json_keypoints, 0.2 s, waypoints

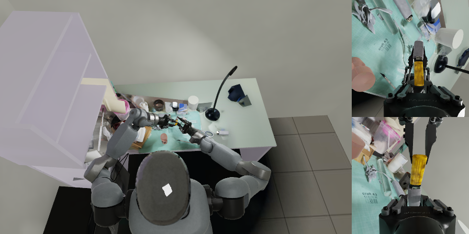R 600 -52 73, 78 61 -16, 53 -51 68, 29. L 529 -39 146, 22 -67 -71, 56 -51 65, 22. Camera -114 -34 1335, 50 -1 -86, -5 -100 -2
{"right": {"points": [506.7, -125.1, 91.8, 587.4, -40.1, 56.3, 613.3, -64.8, 89.5]}, "left": {"points": [502.0, 41.3, 231.4, 540.3, -49.5, 159.8, 516.8, -28.2, 132.5]}}

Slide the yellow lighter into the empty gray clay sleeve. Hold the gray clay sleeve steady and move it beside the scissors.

{"right": {"points": [506.5, -124.1, 92.6, 594.5, -45.9, 66.9, 605.4, -56.4, 80.9]}, "left": {"points": [505.3, 44.6, 230.1, 536.6, -41.4, 151.8, 525.4, -31.2, 138.7]}}
